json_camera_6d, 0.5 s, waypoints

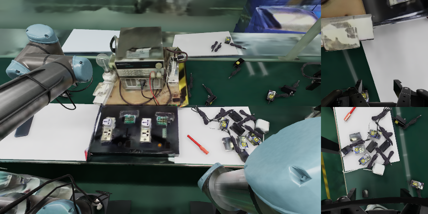R 562 -28 540, 0 52 85, 19 -84 51, 88. L -447 -86 725, -23 47 85, -30 80 -53, 67. Camera 755, 0 -53 -85
{"right": {"position": [0.562, -0.028, 0.540], "rotation": [-0.981, -0.163, 0.104, 0.194, -0.835, 0.514], "gripper": 0.088}, "left": {"position": [-0.447, -0.086, 0.725], "rotation": [0.926, 0.375, 0.043, -0.298, 0.797, -0.526], "gripper": 0.067}}

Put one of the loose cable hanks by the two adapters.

{"right": {"position": [0.562, -0.027, 0.540], "rotation": [-0.981, -0.162, 0.105, 0.193, -0.836, 0.514], "gripper": 0.088}, "left": {"position": [-0.273, -0.022, 0.679], "rotation": [0.858, 0.507, -0.080, -0.480, 0.736, -0.478], "gripper": 0.066}}
